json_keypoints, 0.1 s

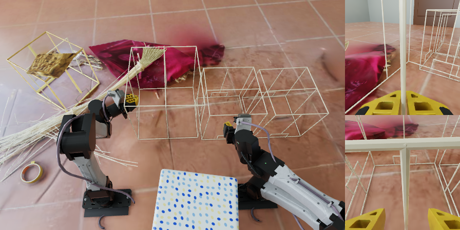R 249 -235 165, 92 -1 -38, -1 -100 0, 41. L 402 185 157, 52 -86 2, -86 -52 3, 3. Camera -138 42 948, 49 -2 -87, -4 -100 0
{"right": {"points": [138.6, -233.7, 211.0, 249.9, -204.5, 165.2, 249.1, -265.6, 165.0]}, "left": {"points": [340.1, 287.3, 155.2, 392.3, 178.7, 157.7, 411.8, 190.5, 157.0]}}

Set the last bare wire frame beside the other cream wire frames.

{"right": {"points": [138.8, -233.1, 209.0, 249.0, -197.7, 160.8, 248.6, -270.2, 161.2]}, "left": {"points": [341.6, 283.2, 139.0, 395.1, 175.3, 140.0, 412.2, 185.7, 139.0]}}
